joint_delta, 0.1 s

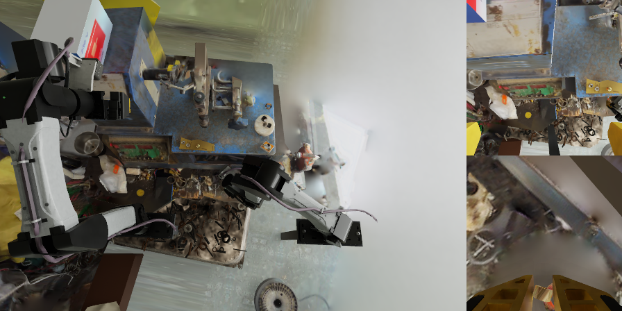R joints 64 157 53 49 15 11, 213 31 42, 47 39 -79, 72 -69 8, 12. L joints 12 76 98 -85 8 11, 272 347 573, 48 -3 -88, -2 -100 2, 94. Camera -39 12 1132, 32 1 -95, 4 -100 1

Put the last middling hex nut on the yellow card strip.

R580330458398613575497
